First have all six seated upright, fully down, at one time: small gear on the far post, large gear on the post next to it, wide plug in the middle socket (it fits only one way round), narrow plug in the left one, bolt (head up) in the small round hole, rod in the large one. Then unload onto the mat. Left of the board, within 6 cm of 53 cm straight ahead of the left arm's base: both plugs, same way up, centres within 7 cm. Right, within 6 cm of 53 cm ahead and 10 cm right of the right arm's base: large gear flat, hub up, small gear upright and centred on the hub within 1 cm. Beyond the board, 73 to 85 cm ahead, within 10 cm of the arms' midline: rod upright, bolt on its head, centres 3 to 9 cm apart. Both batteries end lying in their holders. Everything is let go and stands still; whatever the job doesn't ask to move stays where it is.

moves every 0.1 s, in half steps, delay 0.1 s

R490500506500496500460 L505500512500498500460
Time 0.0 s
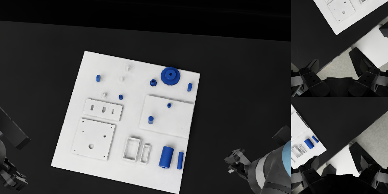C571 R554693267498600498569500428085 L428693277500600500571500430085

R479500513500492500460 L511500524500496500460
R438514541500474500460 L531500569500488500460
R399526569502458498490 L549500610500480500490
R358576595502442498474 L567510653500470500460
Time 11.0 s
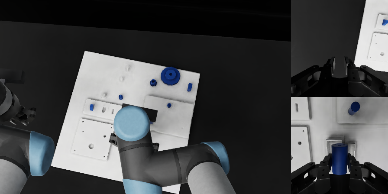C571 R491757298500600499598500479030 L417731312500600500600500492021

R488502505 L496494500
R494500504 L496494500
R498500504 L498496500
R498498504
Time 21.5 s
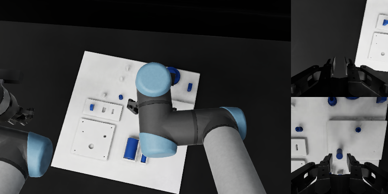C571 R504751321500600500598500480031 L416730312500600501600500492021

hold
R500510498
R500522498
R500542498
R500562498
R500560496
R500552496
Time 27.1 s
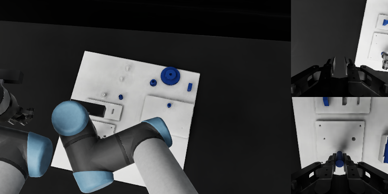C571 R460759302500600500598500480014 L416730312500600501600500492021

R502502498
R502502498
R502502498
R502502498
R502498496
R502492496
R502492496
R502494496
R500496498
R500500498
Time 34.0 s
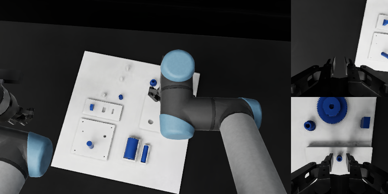C571 R518760333500600501598500480027 L416730312500600501600500492021

R500506498
R500504498
R500504498
hold
hold
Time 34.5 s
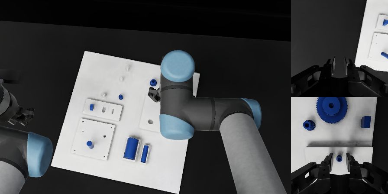C571 R518761333500600500598500480027 L416730312500600501600500492021

hold
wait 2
R500498500500500500473
R500498500500498500473
R500498502500498500473
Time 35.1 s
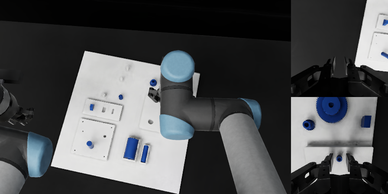C571 R518761333500600500598500480027 L416730312500600501600500492021

hold
R500482504500498500486
R500466504500498500489
R486450499500500500489
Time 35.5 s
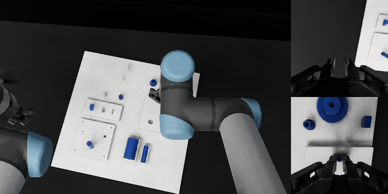C571 R518760333500600500598500481011 L416730312500600501600500492021

R472436491500500500489
R424446470
R381460447
R338474427
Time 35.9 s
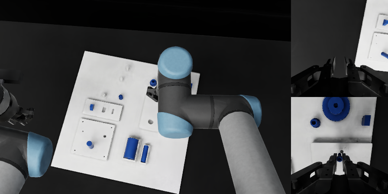C571 R514754331500600499598500481011 L416730312500600501600500492021

R310484413
R295490401
R287494396502502500490
R307510405
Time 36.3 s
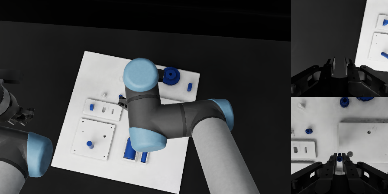C571 R491753321500600499598499480011 L416730312500600501600500492021

R330526414
R379530438
R420532458
R455526474
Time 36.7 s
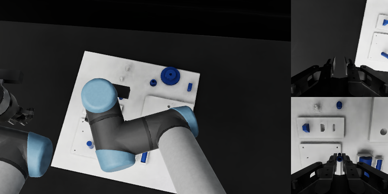C571 R473755311500600500598500480011 L416730312500600501600500492021

R475518485
R488510491
R494506494
R496504496
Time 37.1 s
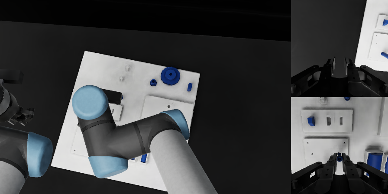C571 R470757310500600500598500480011 L416730312500600501600500492021

R498502498
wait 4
R500502500
R500506498
R500508498
R500510498
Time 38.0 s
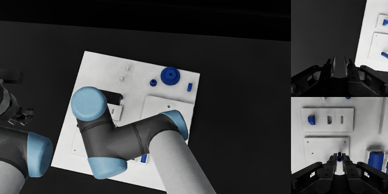C571 R470758309500600500598500480011 L416730312500600501600500492021

R500510500
R500510500
R500508500
R500506500
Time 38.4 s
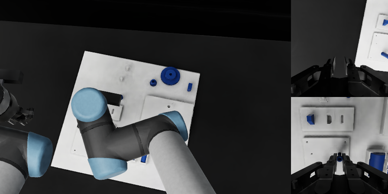C571 R470759309500600500598500480011 L416730312500600501600500492021

hold
hold
hold
hold
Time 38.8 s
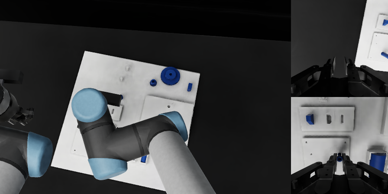C571 R470760309500600500598500480011 L416730312500600501600500492021

R500504500
R500508500
R500510500
R500510500
R500506500
R500504500
R500502500500500500514
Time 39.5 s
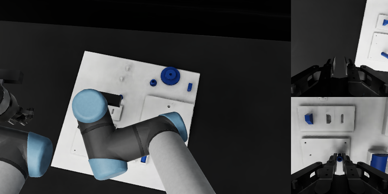C571 R470761309500600500598500480011 L416730312500600501600500492021

R500500500500500500513
R500482500500500500513
R500466500500500500513
R514452509500500500507
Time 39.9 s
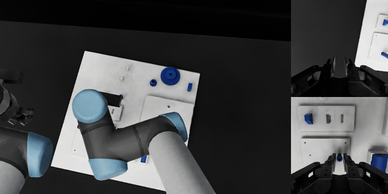C571 R470761309500600500598500480024 L416730312500600501600500492021

R529442519
R574450549
R616462573500502500500
R655474595
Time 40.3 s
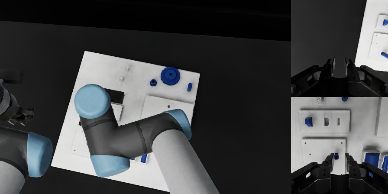C571 R475756312501600500598499480024 L416730312500600501600500492021

R679482612
R696486619502504500500
R704490623
R710494624
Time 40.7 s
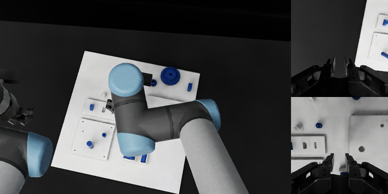C571 R496754325501600500598499479024 L416730312500600501600500492021

R712494624
R706496620500504500500
R698498615
R656512591
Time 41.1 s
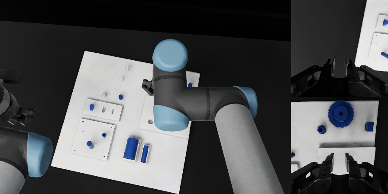C571 R520754339501600500597499477024 L416730312500600501600500492021

R617526569
R576524542
R545518526
R525510515
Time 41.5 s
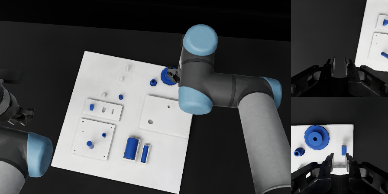C571 R533757347501600500597499477024 L416730312500600501600500492021

R514502509
R508500508
R506498506
R504498504
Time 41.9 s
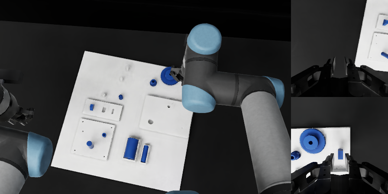C571 R534757348501600500597499477024 L416730312500600501600500492021

R504498504
R502498502
hold
hold
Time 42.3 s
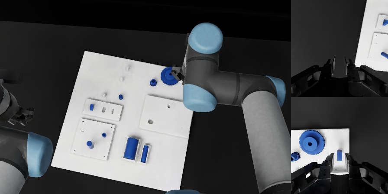C571 R535757348501600500597499477024 L416730312500600501600500492021

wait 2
R498510498
R498522498
R498530498
R498534498
R498528496
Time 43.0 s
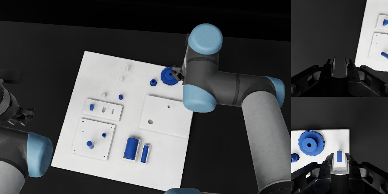C571 R535759348501600500597499477024 L416730312500600501600500492021

R498520496
R498514496
R498510496
R498506496
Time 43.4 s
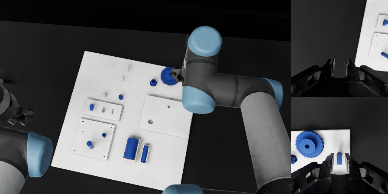C571 R535761348501600500597499477024 L416730312500600501600500492021

R498504496
R498502498
hold
hold
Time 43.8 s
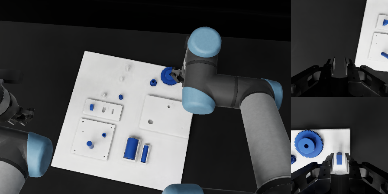C571 R535762348501600500597499477024 L416730312500600501600500492021

hold
R500500500500498500476
R500500500500498500476
R500500500500498500476
hold
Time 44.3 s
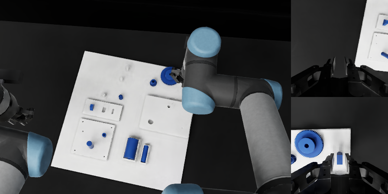C571 R535762348501600500597499477011 L416730312500600501600500492021

R496484498500498500489
R490468496500498500489
R447462486500498500489
R409458476
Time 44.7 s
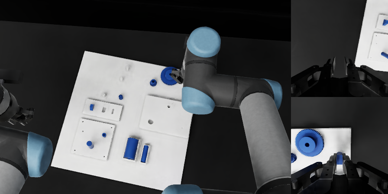C571 R534760347501600499598499478011 L416730312500600501600500492021

R358466465
R320474454
R295482446
R279488442
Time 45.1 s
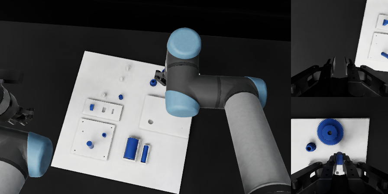C571 R516757343501600499598499478011 L416730312500600501600500492021

R273490439502498500490
R269492437
R281492440
R291494444
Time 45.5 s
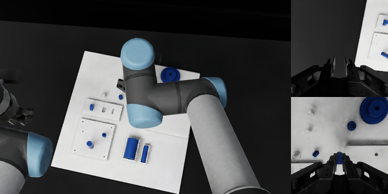C571 R489757336501600500598499479011 L416730312500600501600500492021

R340506457
R384516469
R429516481
R462512492
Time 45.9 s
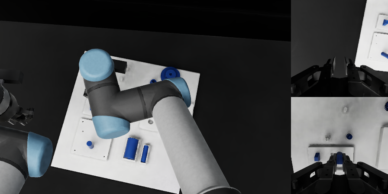C571 R471758331501600500598499480011 L416730312500600501600500492021

R480506499
R490502502
R496500502
hold
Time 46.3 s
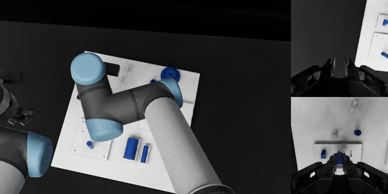C571 R468759330501600500598499479011 L416730312500600501600500492021

R502498502
R504498502
R504498502
R504498502
R504498502
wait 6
R498500498
R500504496
R500506496
R500510496
R500512496
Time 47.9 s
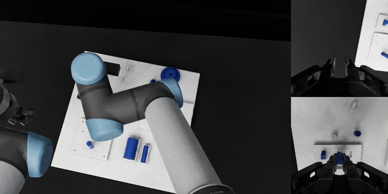C571 R468759330501600500598499479011 L416730312500600501600500492021

R500512498
R500512498
R500512496
R500512496
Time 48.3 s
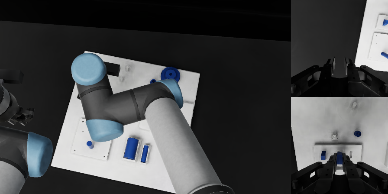C571 R468759331500600501598500479011 L416730312500600501600500492021

R500512496
R500510496
R500508496
R500504498
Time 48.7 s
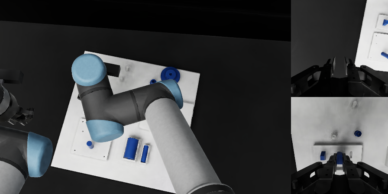C571 R468760330501600501598500479011 L416730312500600501600500492021

R500504498
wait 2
R500504498
R500508500
R500512500
R500514500
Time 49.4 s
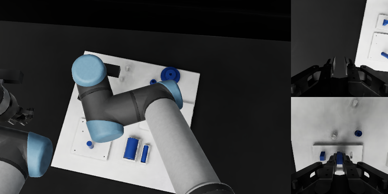C571 R468761330501600500598500479011 L416730312500600501600500492021

R500512500
R500508500
R500504500498500500514
R500500500498500500513
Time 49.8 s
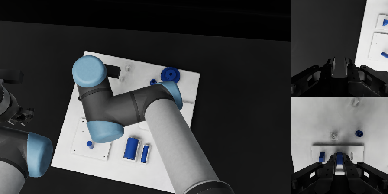C571 R468763330501600500598499479011 L416730312500600501600500492021

R500484500500500500513
R500468500500500500513
R510440506500500500506
R519416513
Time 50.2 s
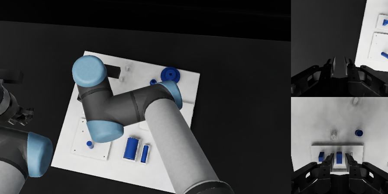C571 R468762330501600499598499479024 L416730312500600501600500492021

R562422539502500502524
R601436561502500502524
R644456585502500502525
R675470602502500502525
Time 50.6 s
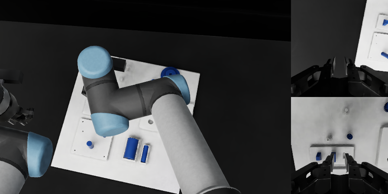C571 R476754334501600499598499479036 L416730312500600501600500492021

R693478611502500500512
R704484617
R702498615
R697512611
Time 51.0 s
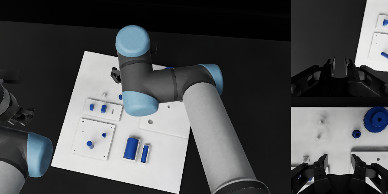C571 R499753347501600499598499479048 L416730312500600501600500492021

R658532589
R619548568
R576542544
R545528528
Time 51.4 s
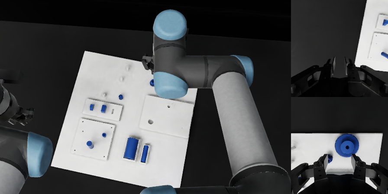C571 R517758357501600499598499479048 L416730312500600501600500492021

R525514517
R513504511
R506498508
R504494508
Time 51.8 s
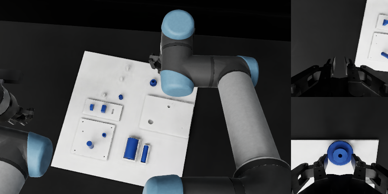C571 R520760358501600499598499479048 L416730312500600501600500492021

R502494506
R502494504
R500496502
hold
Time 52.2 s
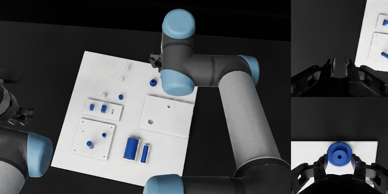C571 R520760359501600500598499479048 L416730312500600501600500492021

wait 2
R500508498
R500518498
R500520498
R500520496
R500518496
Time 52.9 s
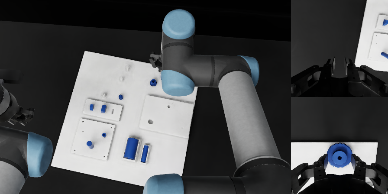C571 R520760359501600501598499479048 L416730312500600501600500492021

R500514496
R500510496
R500510496
R500508494
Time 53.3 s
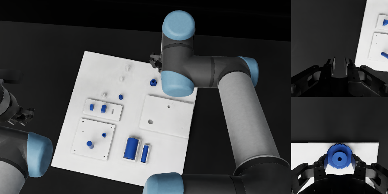C571 R520761359501600501598499479048 L416730312500600501600500492021

R500508496
R500506496
R500504498
hold
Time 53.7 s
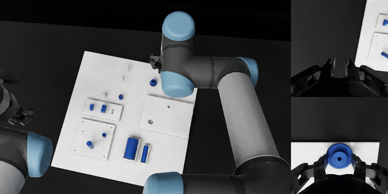C571 R520762359501600500598499479048 L416730312500600501600500492021

hold
hold
hold
R500498500500498502460
R500498500500498502460
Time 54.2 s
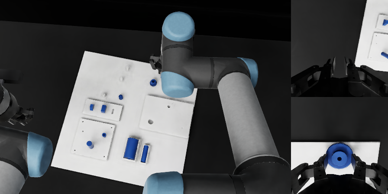C571 R520762359501600500598499479048 L416730312500600501600500492021

R500498500500498502460
hold
R496482500500498500465
R492468500500498500469
